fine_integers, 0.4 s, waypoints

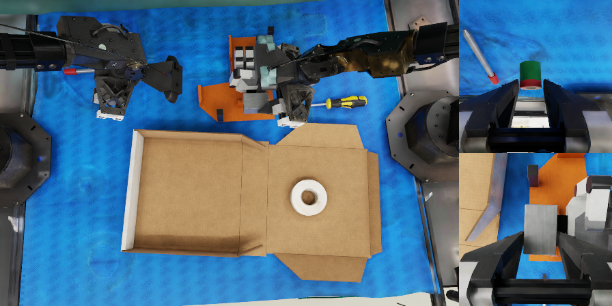R 80 -91 78, -1 55 -84, 100 1 0, 34. L 120 234 75, 4 49 -87, -100 4 -3, 22. Camera -170 -7 771, 20 -1 -98, -6 -100 0
8037,-9143,7802,-18776,-19000,-5604,3410,12022,23405,7548,-18826,19493,4703,2223

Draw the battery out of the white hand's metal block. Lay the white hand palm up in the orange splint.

7750,-9014,6330,-18763,-19062,-5543,20,11772,23584,7033,-17683,18428,5889,0
